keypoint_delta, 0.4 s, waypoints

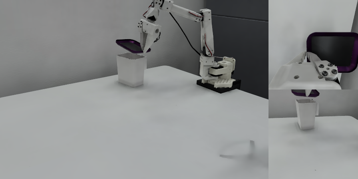R 24 199 910, -28 96 0, -66 -19 72, 2. Camera 340, 0 35 94, 100 0 0

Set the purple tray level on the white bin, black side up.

R483523519520503507526507501
